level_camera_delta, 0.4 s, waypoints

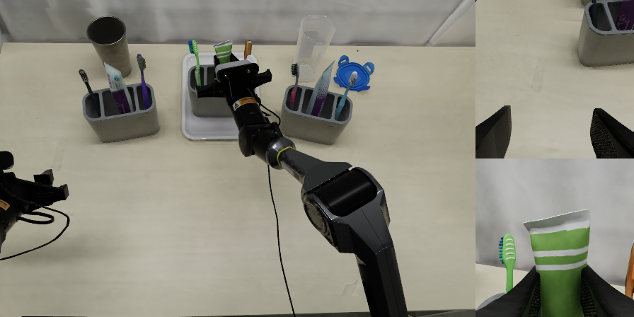R 5 723 574, -31 13 94, 95 5 31, 27. L -334 685 276, -7 70 71, 100 0 9, 57. Camera 879, 4 90 42, 100 -5 0

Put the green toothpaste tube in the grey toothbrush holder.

R498509495500500500473 L500500500500500500501
